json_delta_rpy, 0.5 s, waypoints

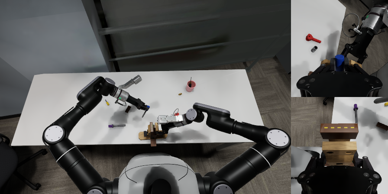R 306 -35 197, -2 72 -70, 100 3 -1, 48. L 406 26 285, -28 -80 -53, -79 -12 60, 16. Camera 59 29 1159, 43 0 -90, -5 -100 -2

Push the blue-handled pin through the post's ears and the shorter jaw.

{"right": {"position": {"x": 0.1, "y": -0.1, "z": -0.3}, "rotation": {"roll": 0.1, "pitch": 0.0, "yaw": 0.0}, "grip": 0.07}, "left": {"position": {"x": 10.7, "y": -34.1, "z": -72.6}, "rotation": {"roll": -6.2, "pitch": 29.0, "yaw": 16.3}, "grip": 0.00}}
